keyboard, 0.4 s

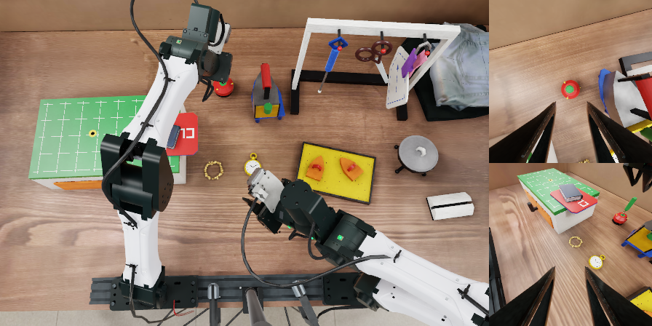R 17 754 181, -67 57 47, 57 0 82, 40. L -71 751 505, 16 86 48, 96 -2 -27, 43. Camera 903, 0 95 32, 100 0 0

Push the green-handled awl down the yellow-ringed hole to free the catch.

L> f1
